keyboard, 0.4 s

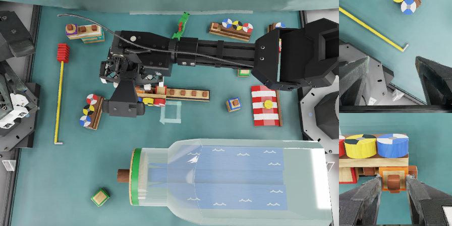R -83 606 206, 1 100 -3, -100 1 7, 24. L -288 454 127, 16 99 1, 60 -9 -79, 49. Camera 667, 1 98 21, 100 -1 0

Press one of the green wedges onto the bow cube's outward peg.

R> d1 r45 w2 l1 z2 L> d39 r20 s30 i11 e37 j5
